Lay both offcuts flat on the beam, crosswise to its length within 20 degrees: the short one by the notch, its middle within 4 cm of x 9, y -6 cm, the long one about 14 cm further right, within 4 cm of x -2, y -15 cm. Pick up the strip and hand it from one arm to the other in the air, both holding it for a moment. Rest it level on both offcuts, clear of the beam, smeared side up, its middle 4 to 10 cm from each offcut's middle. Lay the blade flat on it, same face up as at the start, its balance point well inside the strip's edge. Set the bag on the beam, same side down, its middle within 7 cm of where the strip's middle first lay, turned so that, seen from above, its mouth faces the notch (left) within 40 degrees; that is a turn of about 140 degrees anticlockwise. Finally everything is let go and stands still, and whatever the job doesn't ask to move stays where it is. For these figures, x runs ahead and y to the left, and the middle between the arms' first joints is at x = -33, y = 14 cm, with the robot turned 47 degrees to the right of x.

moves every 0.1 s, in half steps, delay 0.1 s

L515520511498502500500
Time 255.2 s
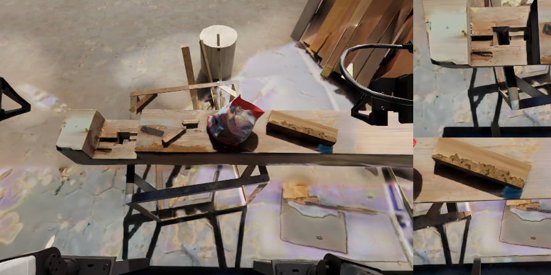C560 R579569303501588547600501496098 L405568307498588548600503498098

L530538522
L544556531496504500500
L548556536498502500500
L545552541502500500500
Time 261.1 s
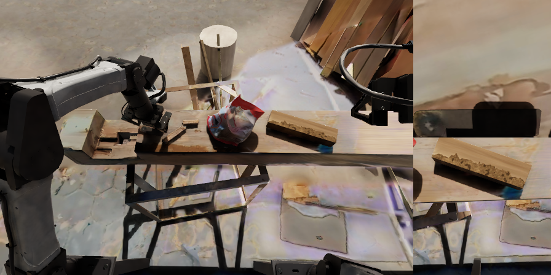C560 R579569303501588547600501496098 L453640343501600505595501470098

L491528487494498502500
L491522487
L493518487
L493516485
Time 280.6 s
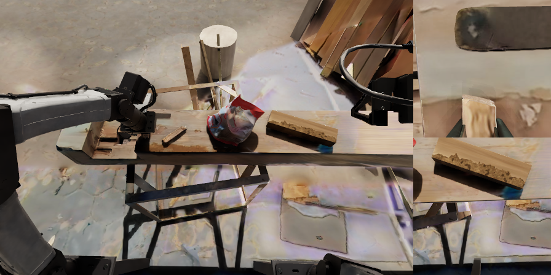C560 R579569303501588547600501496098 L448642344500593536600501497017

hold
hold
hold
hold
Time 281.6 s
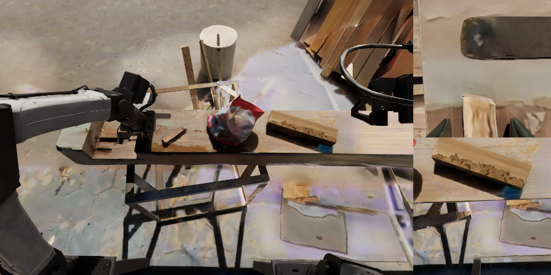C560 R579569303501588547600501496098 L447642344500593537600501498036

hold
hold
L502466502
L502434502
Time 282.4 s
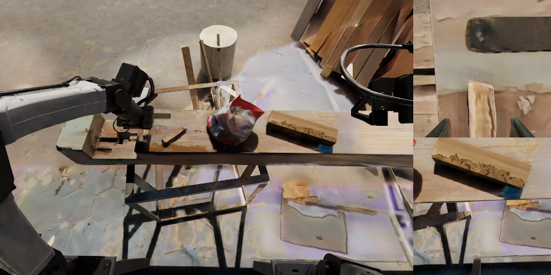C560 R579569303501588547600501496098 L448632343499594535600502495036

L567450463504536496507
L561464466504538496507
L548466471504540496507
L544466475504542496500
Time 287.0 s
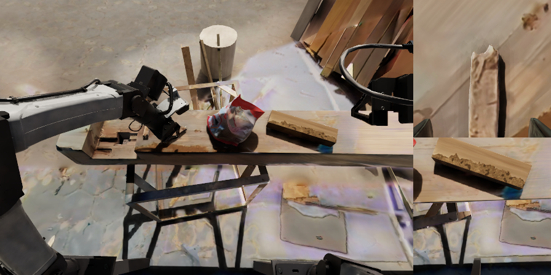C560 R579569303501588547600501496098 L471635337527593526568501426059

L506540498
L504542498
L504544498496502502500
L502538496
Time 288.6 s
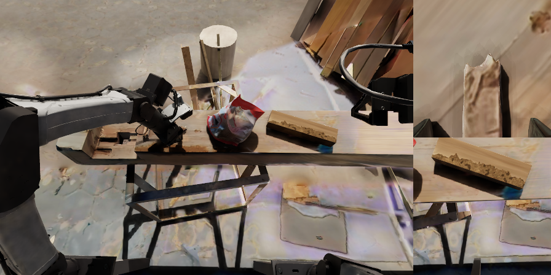C560 R579569303501588547600501496098 L473642338527593525566501425042

L500500498500500500460
L500500498500500500479
L498500498500500500481
L500500498500500500481
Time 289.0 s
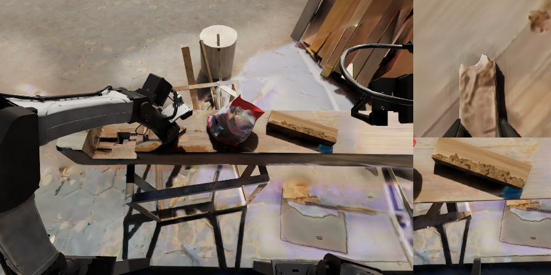C560 R579569303501588547600501496098 L473642337527593525566501425021

L500500498500500500481
R511520509502492500500 L500470498500498500490
R523538518504484502500 L500440500500496500490
R523540520504482502500 L500432500
R524542530508472503500 L511418509502480498490
R525546540512466503500 L523410520508462497490
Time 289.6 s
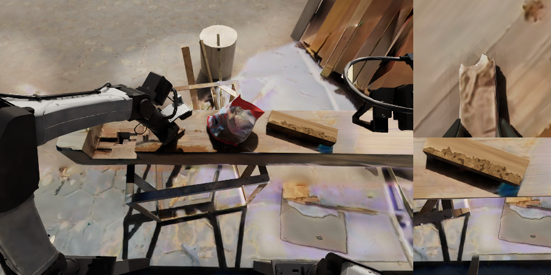C560 R583575304499589546600502500098 L472639336525595521567499426021

R531562546512462503500 L530422526510450497490
R534568551512460503500 L528436528510442499490
R530566552514456503500 L518452527510436499490
R530562552516456503500 L512462531508434499490
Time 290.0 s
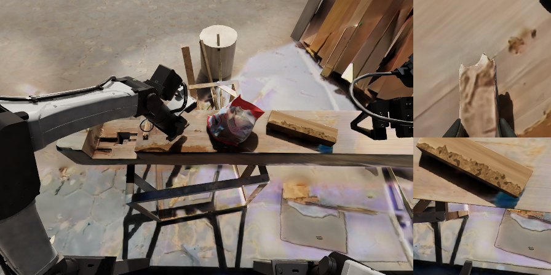C560 R590587309490588546599504514098 L478633337521594526581499441021

R530564550516456503500 L508476531508432499490
R531564548516456503500 L508484531508432501490
R531566546516456505500 L506498529506432502490
R531566544516458505500 L506504525506432502490
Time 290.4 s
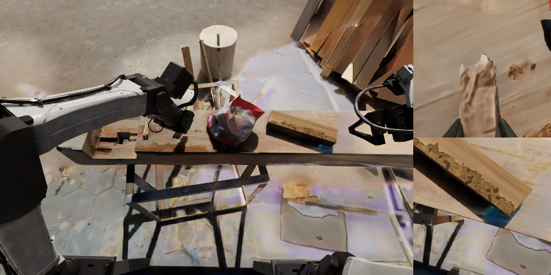C560 R597598316480586546595505531098 L481632338512594532594499466021

R529566542516458505500 L502512524506442502490
R527566540516458505500 L500516524506452502490
R523556538516458507500 L498516524508462503490
R523544536516460505500 L496514524508470503490
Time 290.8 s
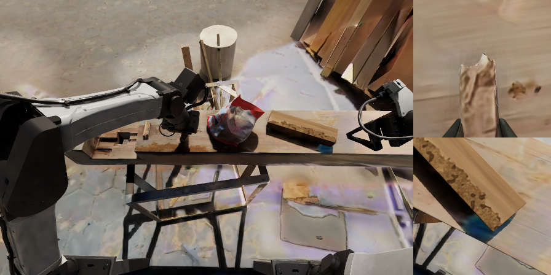C560 R603611321470585544588507547098 L482636339504595532599500487021

R520528534518460505500 L496508522510476501490
R512522527516460505500 L500504522510480501490
R507518521514460507500 L500502524512486501490
R499518512511462511500 L500506522510488501490
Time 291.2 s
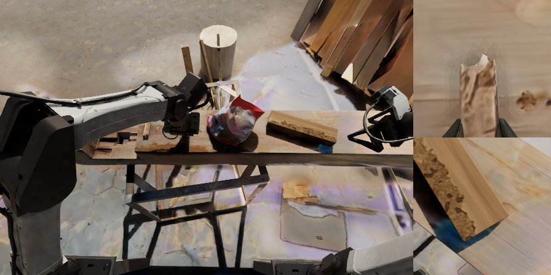C560 R609617326463582544578502562098 L482639339501595532600501494021

R494514506509462513500 L501506520510492501490
R490512501507462513500 L499508518510492501490
R486510499507462515500 L497512516508494503490
R484508495505462514500 L495516514508494503490
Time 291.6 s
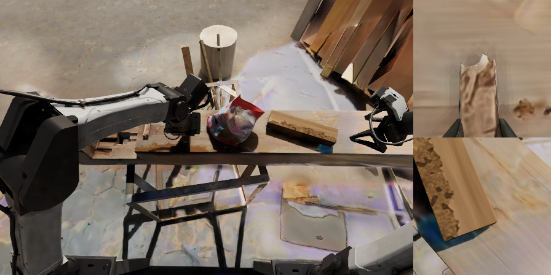C560 R611620329456580540566499575098 L483640340502594534600500495021

R482508493503464516500 L495510514508494505490
R483506491503464516500 L493506514508494505490
R481506489503464518500 L495502516508494503490
R481506487503464518500 L495502514508494503490
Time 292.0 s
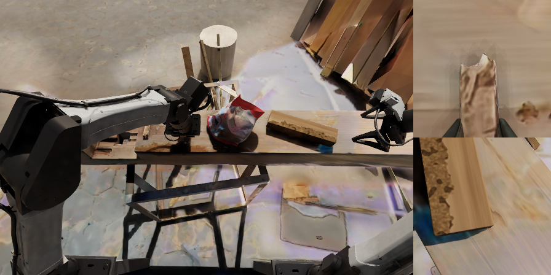C560 R613622330449579534552497585098 L483641340502594534600500495021

R479504484499474518500 L495502514506494504490
R475500482497486518500 L493502514506494504490
R473494482495494518500 L495500512506494502490
R477492486495496516500 L495500512504494502490
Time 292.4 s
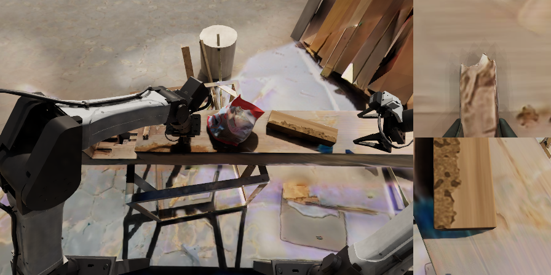C560 R613624330444578530543496590098 L483642340501593535600501496021

R479494488495498516500 L497500508
R481494489495500516500 L498500506
R483496491495500514500
R488500493495500510500
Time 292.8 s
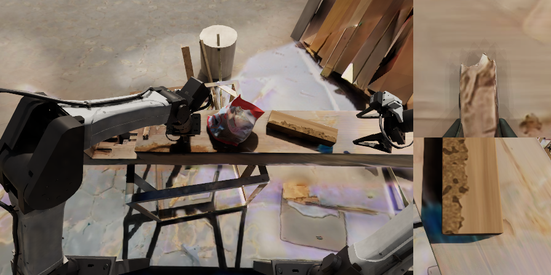C560 R611623329441575529542499591098 L482642341499593537600501498021

R494500496498500506500
hold
hold
hold
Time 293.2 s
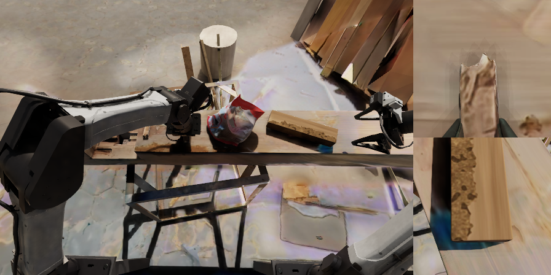C560 R610623328439574528542501591098 L482642341499593537600501498021

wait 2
R481516509 L502498498500502500519
R463534517500496498500 L500498498500502500519
R452546523 L500468498500502500517
R446542530502494496500 L500436500
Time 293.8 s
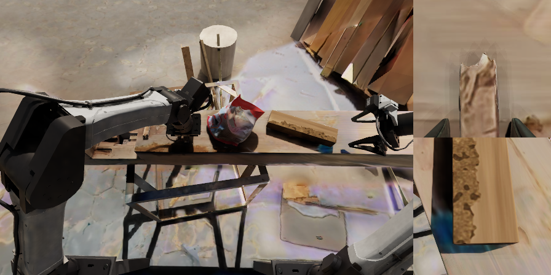C560 R606627328437574525541504591098 L482642341499593536600502498038

R460526529504496494500 L502426500
R472518526506498494500 L494410496502504498508
R480514523506500494500 L481398485504506498508
R477516518504500496500 L474382478504508496505
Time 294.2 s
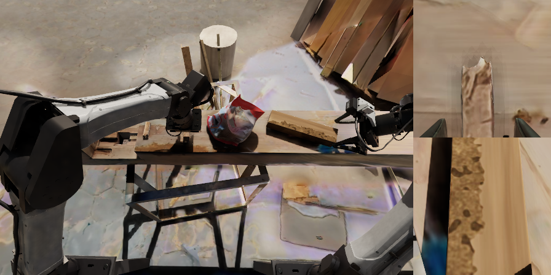C560 R601632331437574524538503592098 L482637341498594535600503498043

R481510515 L481394487506508494500
R481508515 L473396484506510494514
R481510515 L465404479506512496514
R479514512 L456398473506516496508
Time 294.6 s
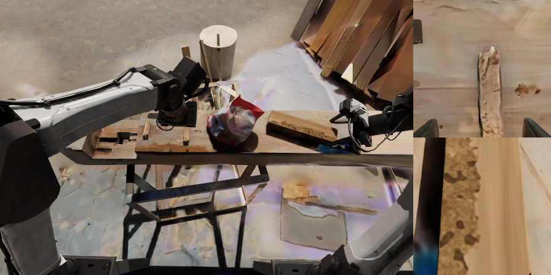C560 R599635333437574524538502593098 L480624339499593537600503495055

R481508511 L464414475506514496500
R483506511 L462416473504514496514
R485506511 L462426469502516498514
R483508509 L458426465502516498508
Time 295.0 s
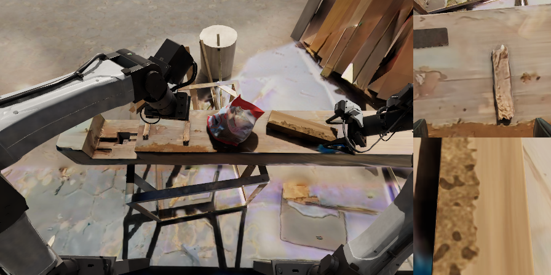C560 R597637334437574524538503592098 L474612337502592540599502489072

R483504509 L464434469502514496500
R483504509504500498495 L470438472504516496513
R485502509504500498495 L474448474504518496513
R485502509 L476454474502518498508
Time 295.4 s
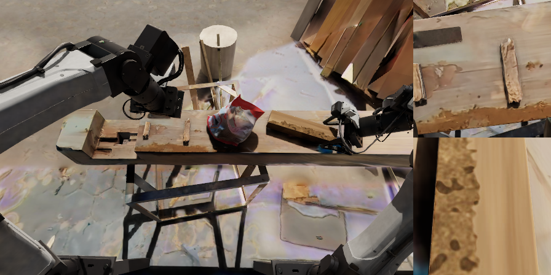C560 R596638334437574524538502593095 L471604335505591541599502484081

R485502509 L478456478504520496514
R485502509 L481458481506518496514
R485502507 L485460483506518494508
R487502507 L489464483506516494500
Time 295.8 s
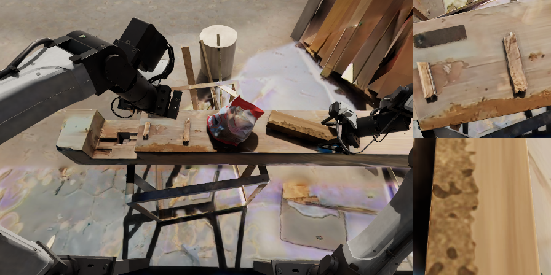C560 R595639335437574524538502593094 L468600333508591541597503477097

R485504507 L491470487504512494500
R485504509 L493476487504508494500
R481508507502500498495 L493480489504506494500
R481508509502500498495 L495478490504504494500
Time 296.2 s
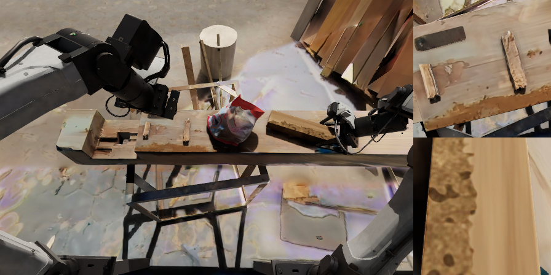C560 R594640335438574524538501593092 L467600332509591541596503473097

R483506507 L495476490504504494500
R489500507 L495474492504504494500
R492500505 L496478494504502494500
R492500503 L498488496
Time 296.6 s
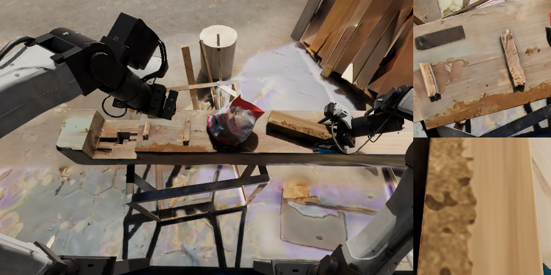C560 R593641336438574524537501593089 L467597331511590543596501472097

R492500503
R492500501 L502506500
R494496504 L502504502
R496494504 L502502504
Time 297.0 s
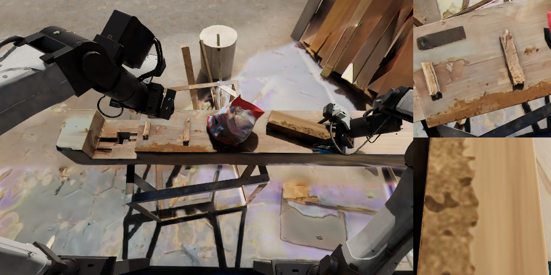C560 R592642336437574524538502593089 L466596331512590543596501472097

R500492504 L502500504
R500492502
R500492500
R502492500
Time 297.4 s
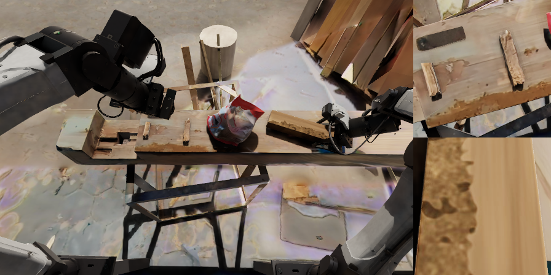C560 R591642336437574524538501593089 L466596331512590543596501472097

R502494500
R502496500
hold
hold
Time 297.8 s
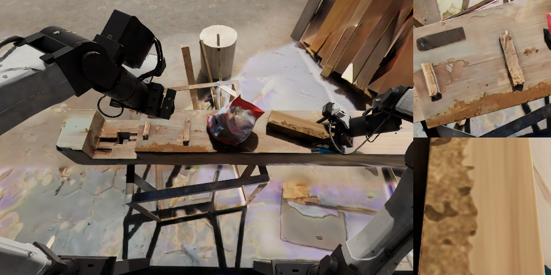C560 R591641336438574525538501593089 L466596331512590543596501472097

hold
R502500500500500500460
R502500500500500500460
R502500500500500500460
R502500498498500500460
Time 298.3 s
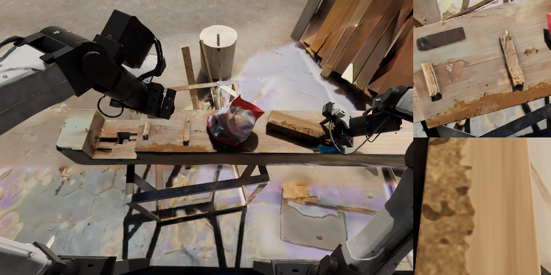C560 R591641336438574525538500593056 L466596331512590543596501472097

R502500498498500500460
R502500498498500500460
R504470496
R506442494
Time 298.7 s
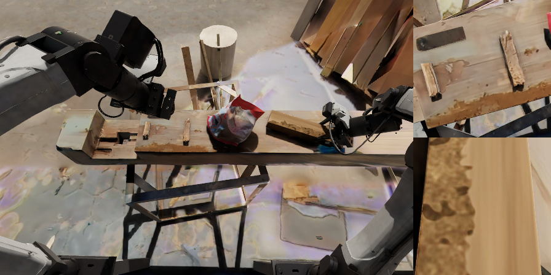C560 R591641336438574525538501593056 L466597331512590543596501472097

R506434494500498500490
R504412496
R500398494504496502490
R499390492504496504490
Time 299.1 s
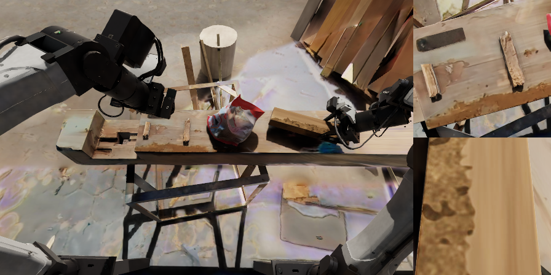C560 R592632336439576523537501593056 L466596331512590543596501472097

R489386491502494504490
R479388486502494506490
R471390486500494506490
R461394483502492506490
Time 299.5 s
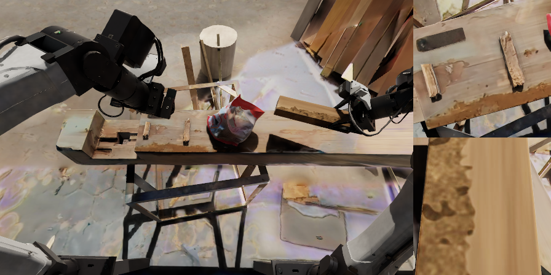C560 R593617336439576523535500594056 L466596331512590543596501472097

R449396486506490506490
R441400488508488505490
R429410489510486505490
R421418490512484505490
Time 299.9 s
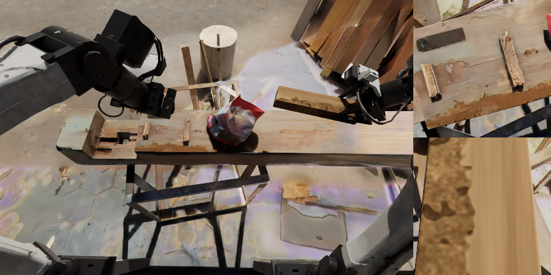C560 R586604335439576521530497595056 L466596331512590543596501472097

R411432489505488508490
R406444491501490508490
R406456491495494510490
R406466491489498511490
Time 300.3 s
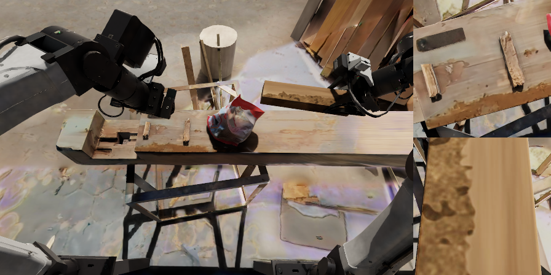C560 R573596334438577517521495598056 L466596331512590543596501472097

R405476489489500511490 L498494498502516498500
R405482489491502511490 L498486498504530496500
R406482491497502510490 L496478498507544492500
R408482501503502508490 L499468492509552491500
